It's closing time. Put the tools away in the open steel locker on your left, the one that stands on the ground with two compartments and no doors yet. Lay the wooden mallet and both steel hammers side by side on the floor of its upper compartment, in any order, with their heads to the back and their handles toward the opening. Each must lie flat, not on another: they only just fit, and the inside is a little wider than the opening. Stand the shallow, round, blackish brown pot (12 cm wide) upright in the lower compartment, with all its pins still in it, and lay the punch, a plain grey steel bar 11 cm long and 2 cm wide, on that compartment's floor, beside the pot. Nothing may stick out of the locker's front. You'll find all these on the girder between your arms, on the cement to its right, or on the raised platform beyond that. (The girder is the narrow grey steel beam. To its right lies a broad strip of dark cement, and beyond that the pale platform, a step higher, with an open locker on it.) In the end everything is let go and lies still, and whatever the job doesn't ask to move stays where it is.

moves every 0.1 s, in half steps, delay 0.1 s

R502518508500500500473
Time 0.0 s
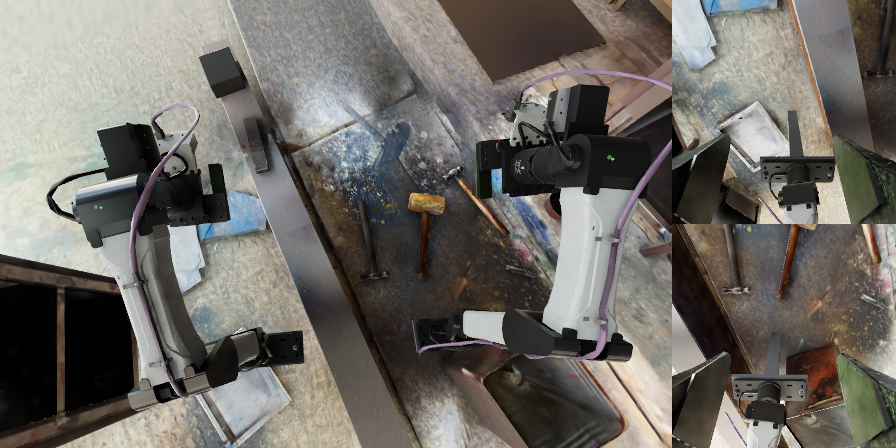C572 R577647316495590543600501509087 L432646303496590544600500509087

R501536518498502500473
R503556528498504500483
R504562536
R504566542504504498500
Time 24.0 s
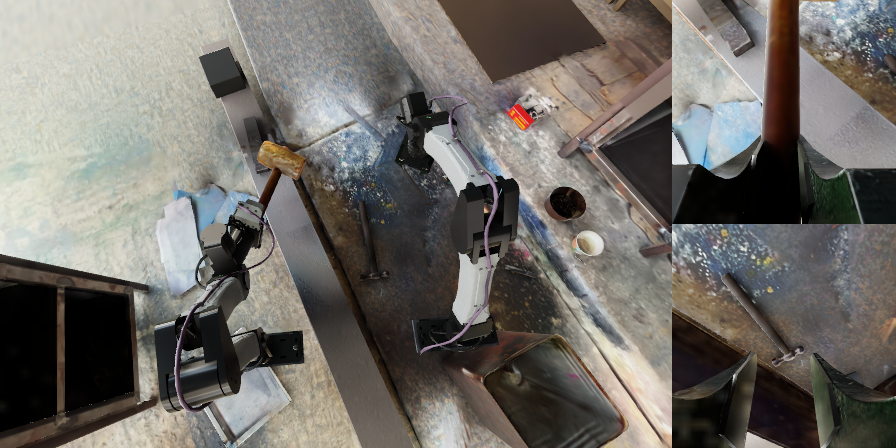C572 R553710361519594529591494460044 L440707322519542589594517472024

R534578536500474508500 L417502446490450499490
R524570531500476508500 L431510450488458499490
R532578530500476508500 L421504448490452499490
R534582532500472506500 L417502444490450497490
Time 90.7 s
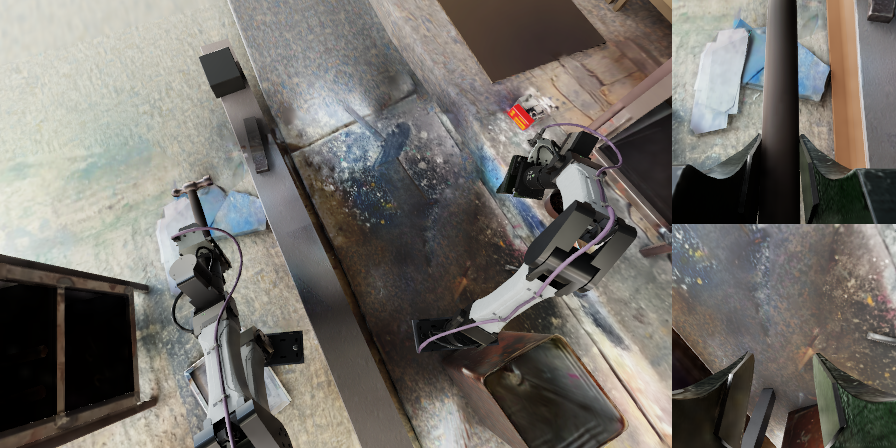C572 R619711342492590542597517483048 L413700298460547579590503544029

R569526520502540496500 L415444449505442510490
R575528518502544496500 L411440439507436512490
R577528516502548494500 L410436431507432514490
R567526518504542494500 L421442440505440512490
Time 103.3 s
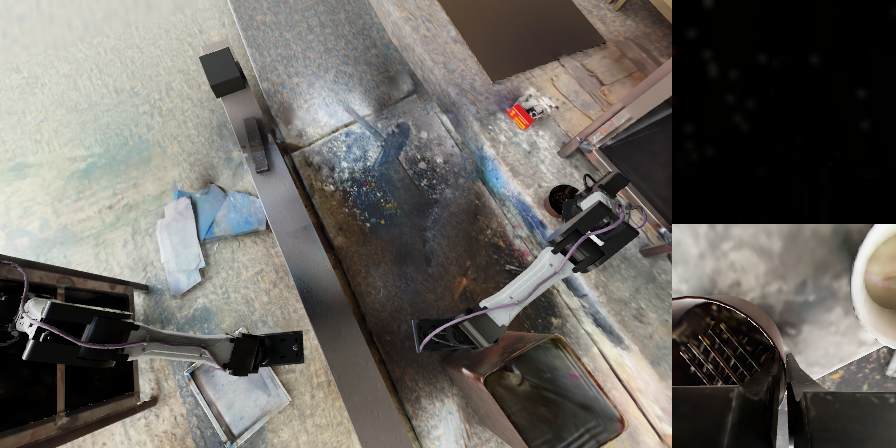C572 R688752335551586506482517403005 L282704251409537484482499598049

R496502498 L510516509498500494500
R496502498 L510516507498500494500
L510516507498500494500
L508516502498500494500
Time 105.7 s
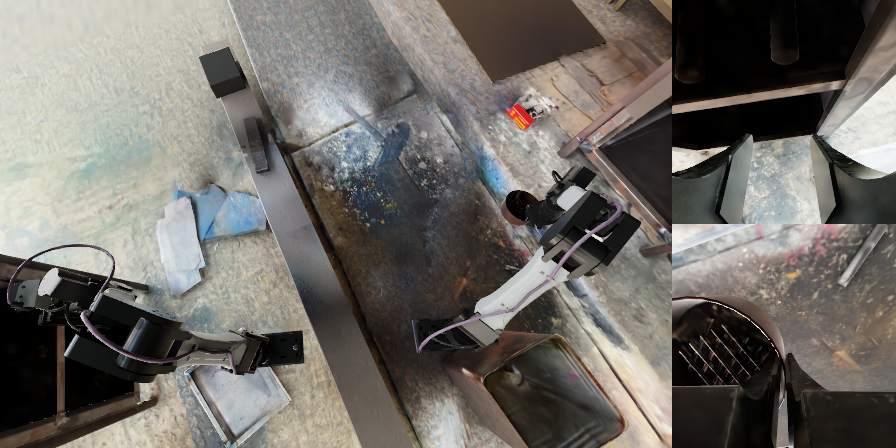C572 R648740327535593507518500402004 L331701259410541487489507599049

R442412565527458487497 L569428560499550510500
R459418562527466485497 L555438553499544510500
R455420560529466488497 L559442557499550510500
R451422557529464488497 L565446560497554510500
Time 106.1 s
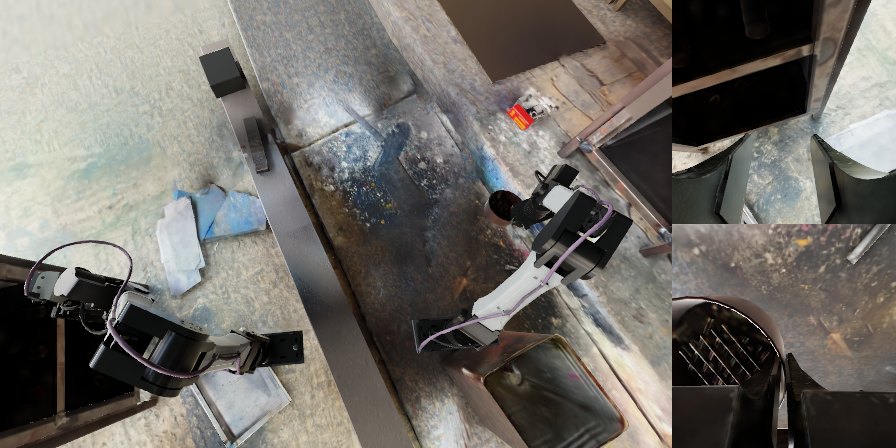C572 R636737327532594512533500405004 L341698264409542501505509599049

R437424553529460490497 L579448564498560508500
R429424554529458490497 L582444568497564510500
R427424558528456491497 L582444570497566510500
R425428556528458491497 L589452567496568508500
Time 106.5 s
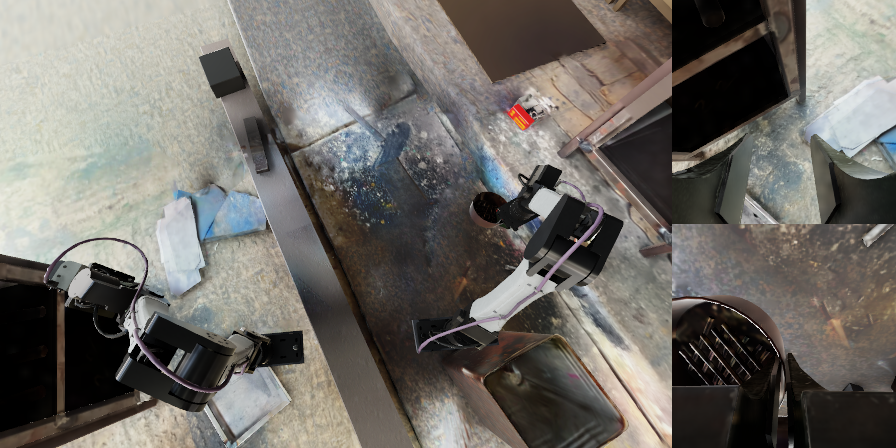C572 R623735326529594516547501412004 L352696270413544520528512595049

R425430552530458492497 L591458567496568508500
R421432548530458494497 L595462565498570508500
R421434546530458496497 L597466563498570508500
R419436550530458496497 L601468561498570508500
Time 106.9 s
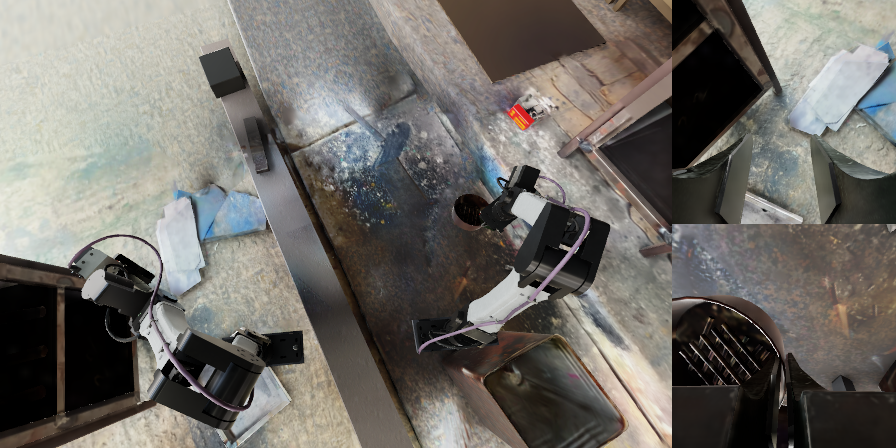C572 R609732324525595521562502421004 L365694277422547541553515583049

R417438548530458496497 L603466560498570508500
R414440543530458498497 L605468558500570508500
R414442539530458500497 L607472552500570506500
R412442539530458500497 L610476548500570506500
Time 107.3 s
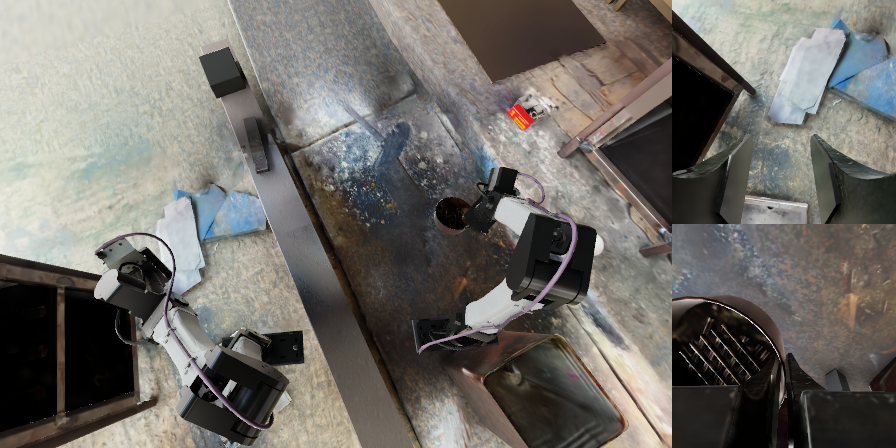C572 R596730323520595526575502434004 L378693283437549560574517564049

R410444539530458502497 L612478546500570506500
R406446537530458502497 L616478544502572506500
R406446535528460503497 L618478540502572506500
R404448531528460505497 L618480536504572504500
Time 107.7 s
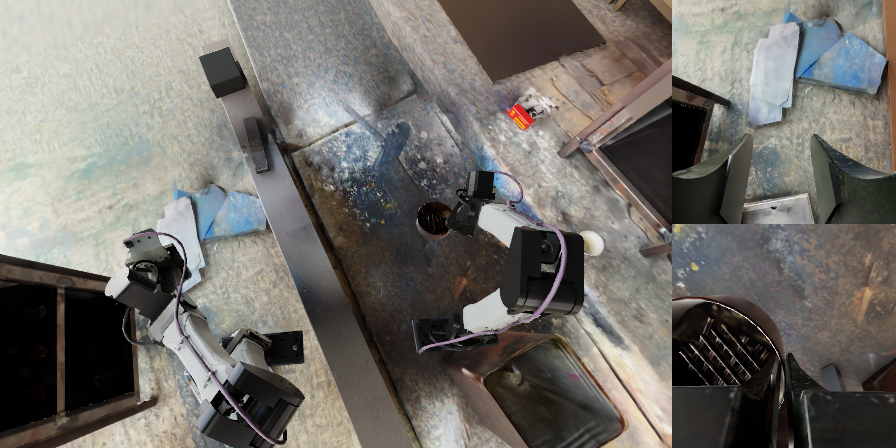C572 R582729321514594530586503449004 L392692289456552573590519540049

R402448529528460507497 L620480532504572504500
R401450523526458507497 L619478528506570504500
R397452519526458509497 L619474526506570504500
R397452517526458509497 L619470524508570504500
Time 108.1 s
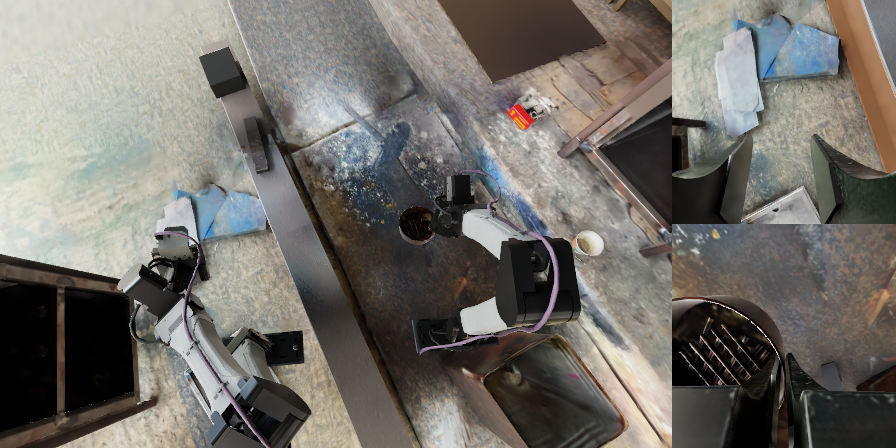C572 R569727319508594533594505466004 L407694292480556580598518512049

R395454512525460511497 L617466520510570505500
R393454512525460511497 L615460518514570505500
R391454510525460513497 L611452516516570505500
R391452510525460515497 L611452514518570505500
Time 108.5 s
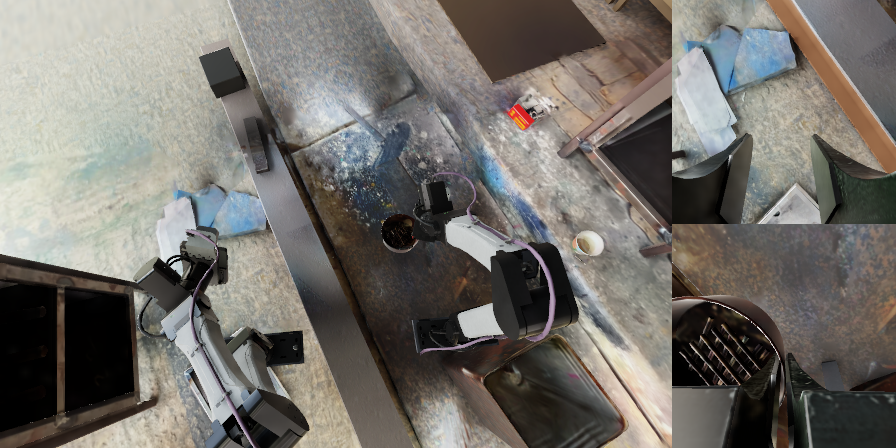C572 R555726315500594535599505485004 L422696293506560580597515482049

R389452510525460515497 L612452510518570503500
R387450510525460517497 L612454504518568501500
R383450508523460519497 L610454500518568499500
R383446508525460521497 L610456496518566497500
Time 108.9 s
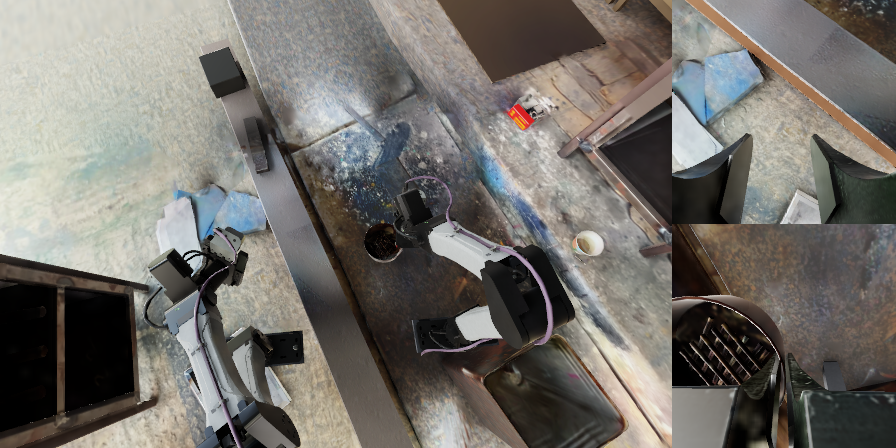C572 R542726310493594535600506504004 L436695294529560574587514454049

R379442508525460523497 L608458494518566495500
R373440509525460523497 L609460490516566493500
R369432511525460525497 L605458488516566493500
R365428513525460527497 L603460485517564491500
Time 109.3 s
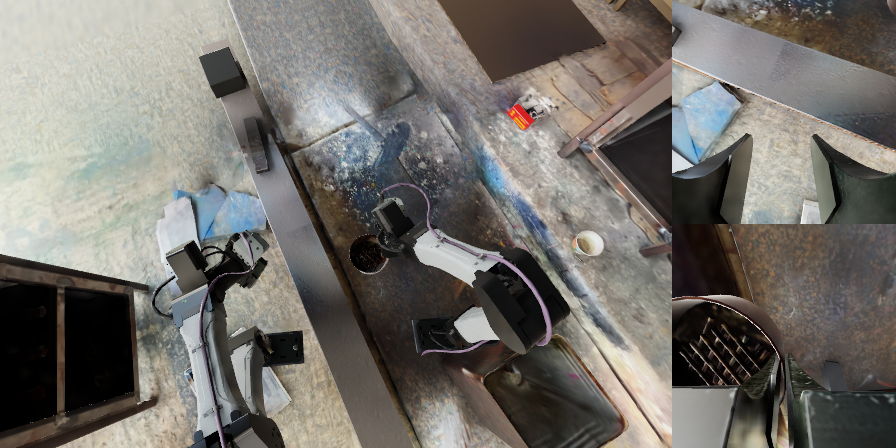C572 R531725304486593533597506522004 L450693293550560563570515430049

R393434520521470527497 L577460488517548491500
R413442517517476525497 L577460484517546489500
R427446518515480523497 L583460482517550489500
R425446516515480521497 L597458479517560487500
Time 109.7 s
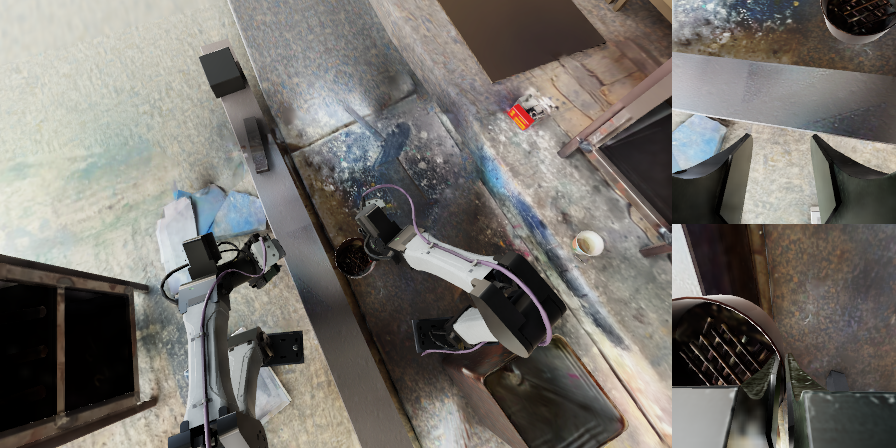C572 R521722302479592534594509533004 L461694291564560549552514415049

R425444514515480523497 L599460475515562485500
R429444514515480521497 L596464473513560485500
R433446510513480521497 L596466471513560483500
R433444512513482521497 L590472469513556483500
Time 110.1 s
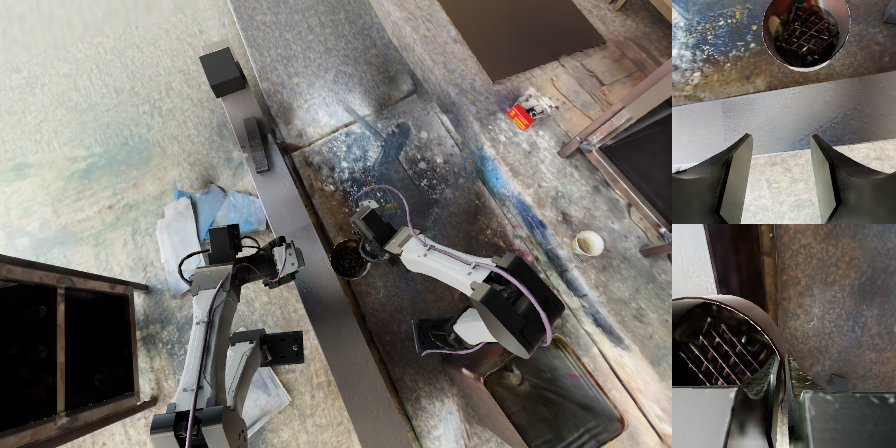C572 R517721301476591534592510538004 L473694287576559528525513404049

R433444512513482521497 L582474472513552481500
R437444513511484521497 L567476476511542481500
R441446513511484521497 L557476483511534481500
R443446511511484521497 L549476487513528481500
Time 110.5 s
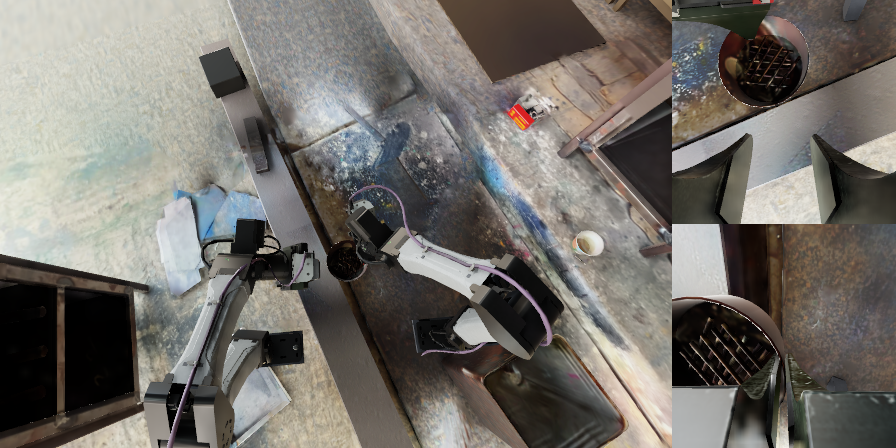C572 R514719300474590534590510542004 L483697283581559508502511401049

R443448511511484521497 L545474490513524481500
R443446511511486521497 L540474494513520481500
R443446513511486523497 L536476494511518481500
R443444515511486523497 L534476494511518481500
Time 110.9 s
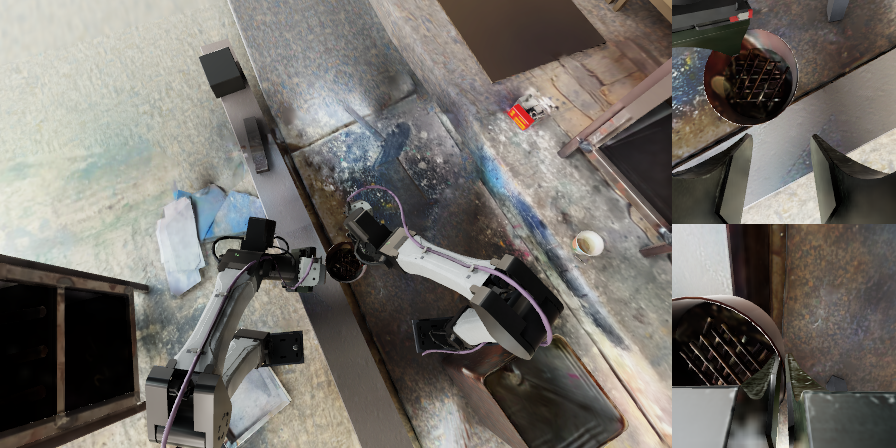C572 R513719300473591533589510544004 L487699281581558500492511401049

R443446515511486523497 L534478492509518480500
R443444515513486521497 L535478490509518480500
R445446515513486521497 L532474492509514480500
R447448513511488521497 L528470493509510480500
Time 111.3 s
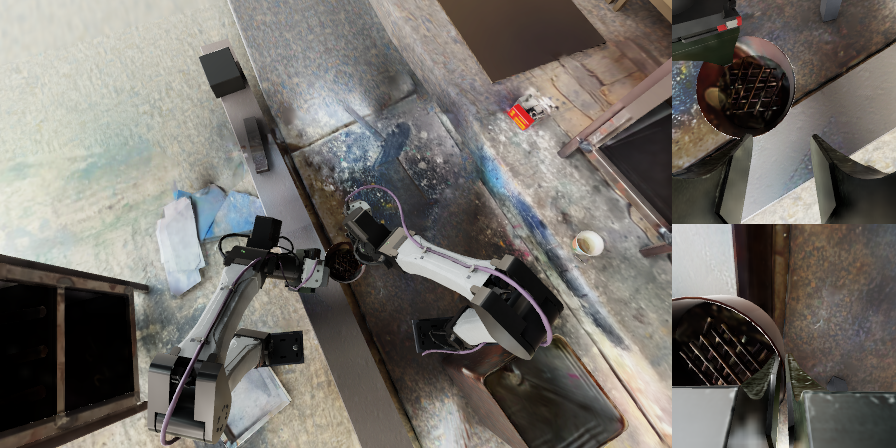C572 R512718299472590532589511545004 L488701280581558496487511402049

R449448515511490521497 L524468495507508480500
R451448517511490521497 L522468493507508480500
R449448517513490521497 L522468493507506480500
R449448517513490521497 L522468493507506480500
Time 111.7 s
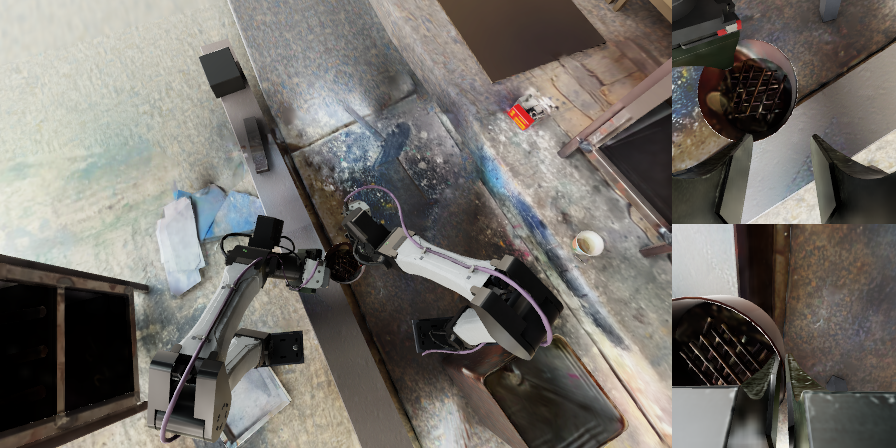C572 R512718299472590532588511545004 L489701281581558495485513402049

R455454516511490521497 L520470493505506482500
R467462514509494517497 L516474495505504486500
R477470513509496515497 L512480495505504490500
R483480511507498510497 L506488496502502494500
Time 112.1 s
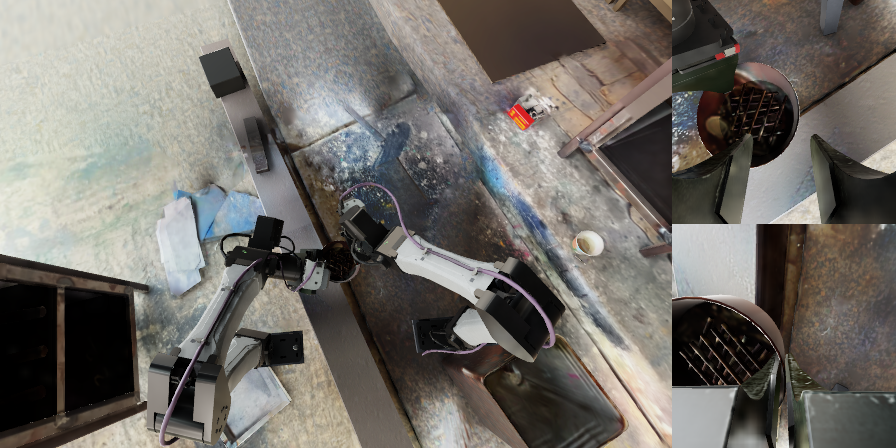C572 R508714300466588533586515549004 L491698280585553494484516403049

R489488509506500506497 L502496498
R496496506
hold
L498504500
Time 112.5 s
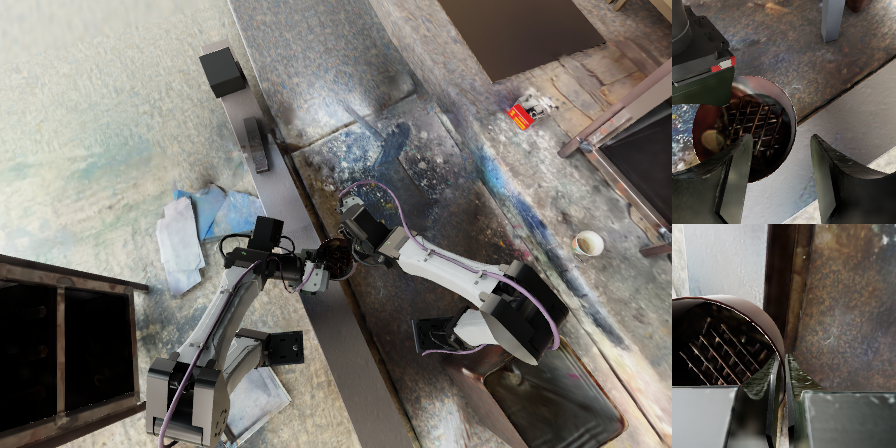C572 R506712301462586535585517550004 L492696280586551494483517403049

L498504500
L498504500
hold
L498504500
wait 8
L508512496500498504487
L518522493502498506487
L530536492504498508492
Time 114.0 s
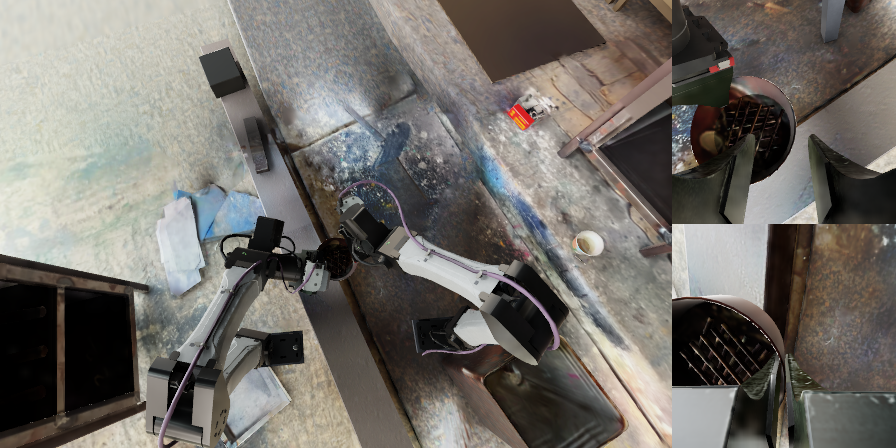C572 R506712301462586535585517550004 L493698279586551493483516403041

L532536500508494508500
L525524513512492507500
L519518525514490505500
L514514529514490501500
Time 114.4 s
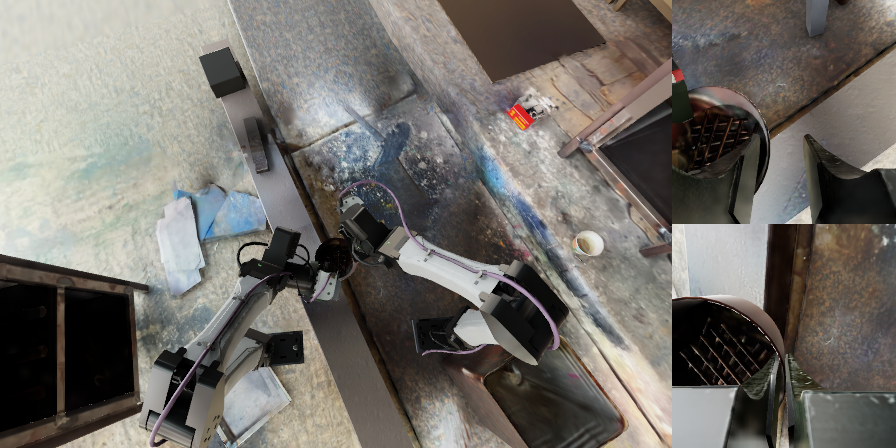C572 R506712301462586535585517550004 L497705275583555491481512403037

L513516523512492501500
L511516519510494501500
L509510519508496500500
L507510516506496500500
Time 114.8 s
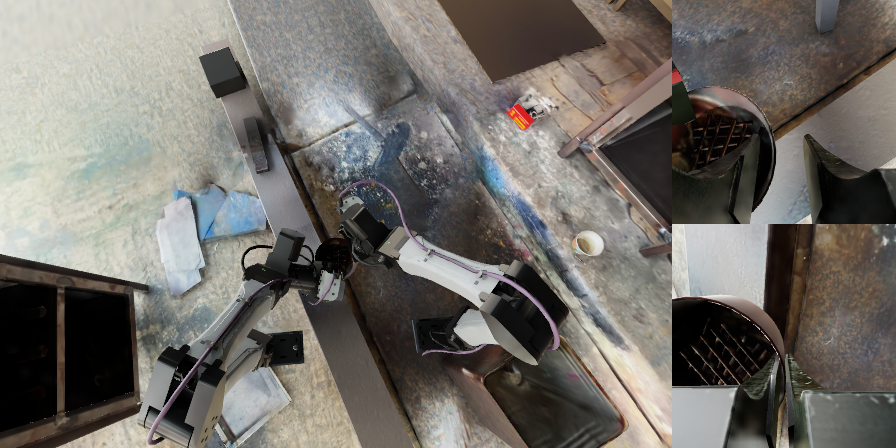C572 R506712301462586535585517550004 L498708276583556494483515403037

L505514514506496500500
L505518510
L505516510
L505508512
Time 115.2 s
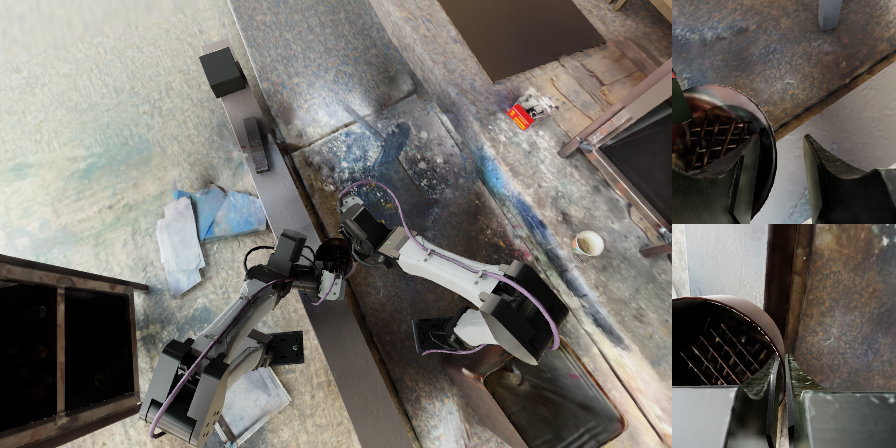C572 R506712301462586535585517550004 L499710277583556495483516403037

L503504512
L502504508
L502504508
L502504506
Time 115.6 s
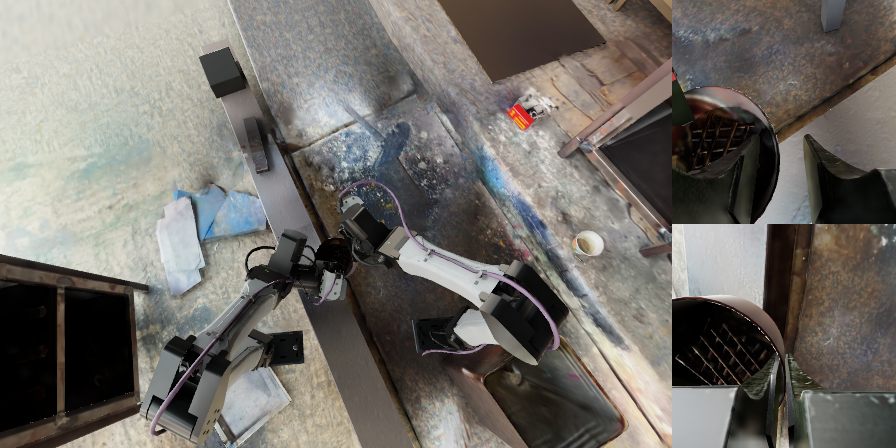C572 R506712301463586535585516550004 L499710277583556496484517403037

L500504504
L498504504
L498504502
hold
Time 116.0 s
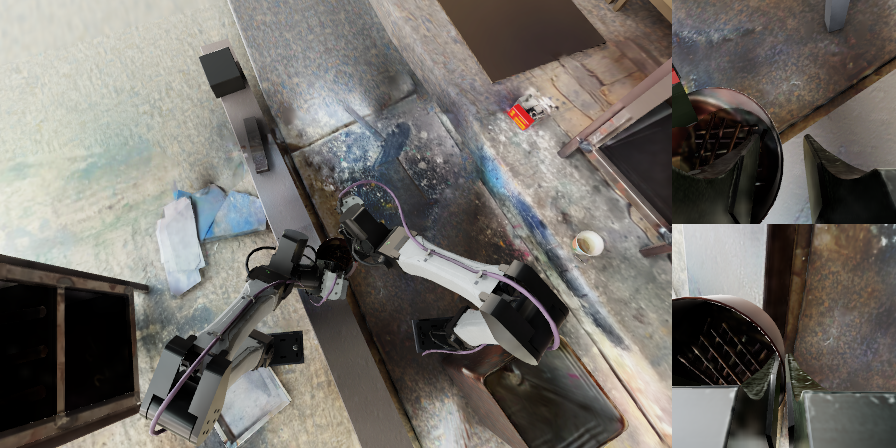C572 R506712301463586535585516550004 L500710278583555497484518403037

hold
hold
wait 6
L498502498500500502464
L498500498498500500464
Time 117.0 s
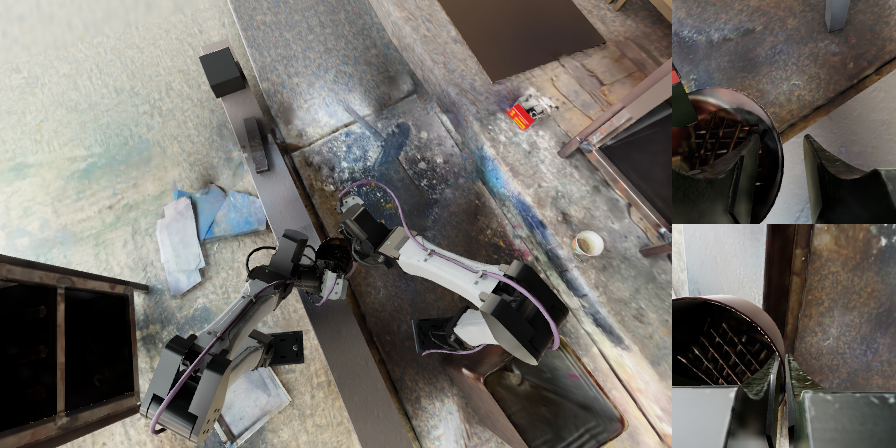C572 R506712301463586535585516550004 L500710279583555498485520403029

L496502492496500502480
L496500496496500500493
L498498498498500498493
L498498498498500498493
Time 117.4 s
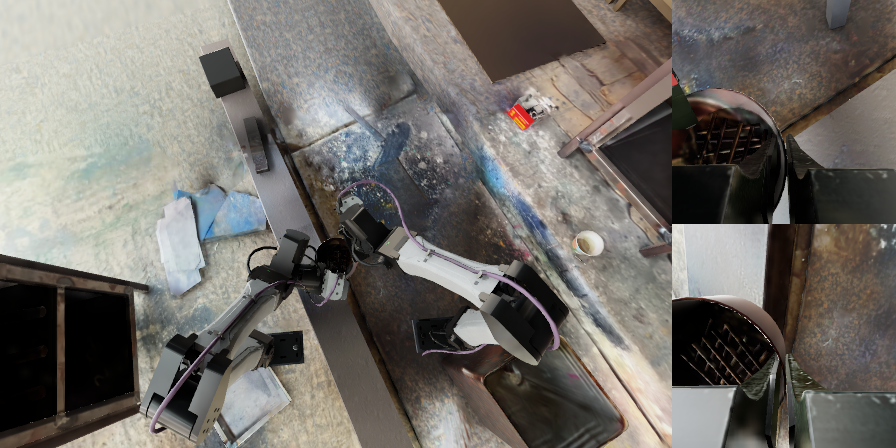C572 R506711301462585536584516551005 L500711278583556497484519403008

hold
hold
hold
hold
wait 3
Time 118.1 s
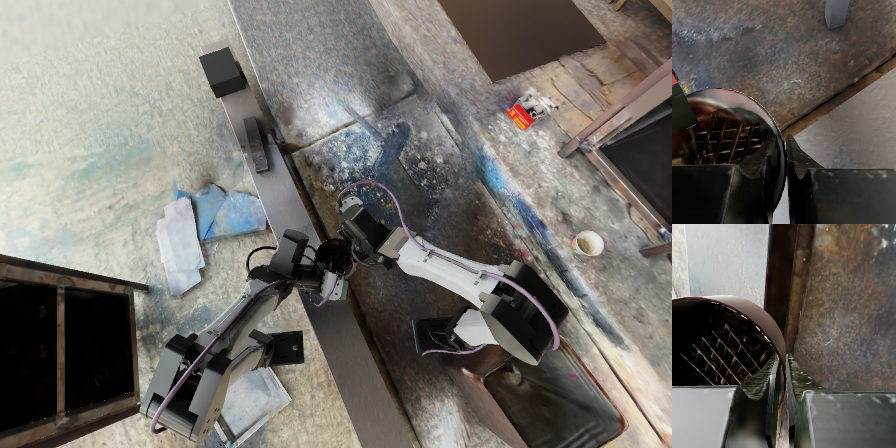C572 R505711301462585535585516551005 L500711278583556497483519403008

hold
R502502498498500500532
R502502498498500500532
R504502498500498498524 L504496502
R506504500 L512490507508504496494
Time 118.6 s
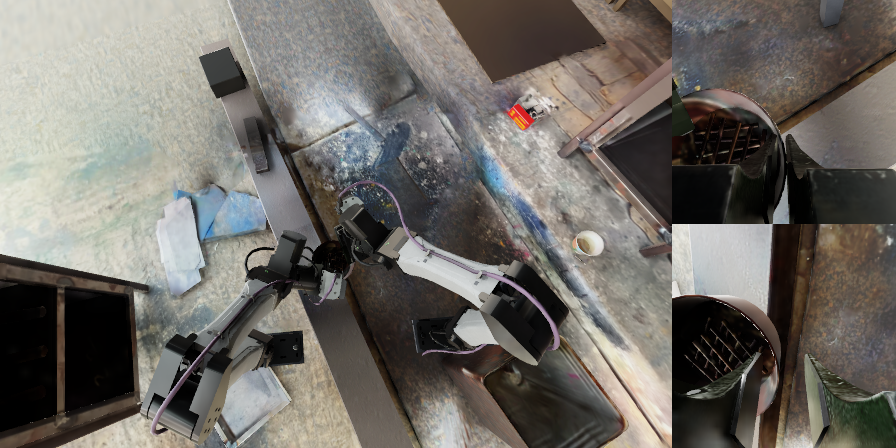C572 R505711301461585535585518549035 L498712277582557496486514402008

R506504500 L514488509508506496494
R506502500 L511488511508504496494
R506504500 L511490511508504496494
R504502500 L509490511508504496494
R504502500 L509490511508502496494
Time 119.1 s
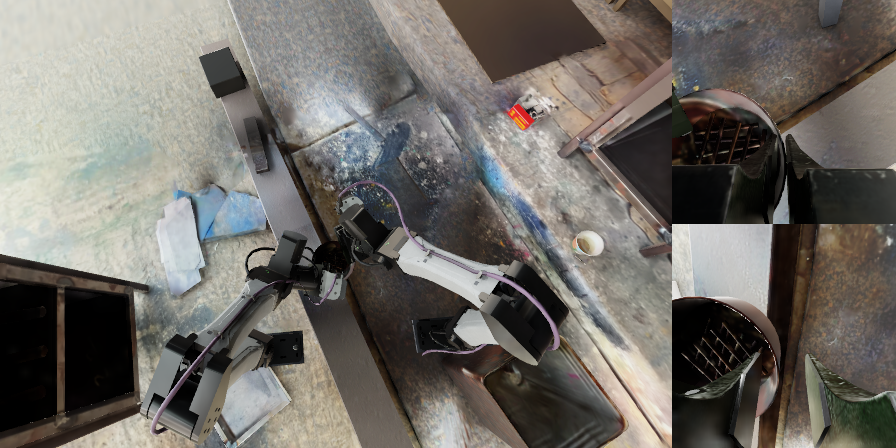C572 R505711301461585535585518550035 L498712277582557496485514402008

R510478495 L507490510506502496494
R517454489 L506492508506502498494
R536438498500508496500 L493498510
R554432509502516496500 L485504511504498498494
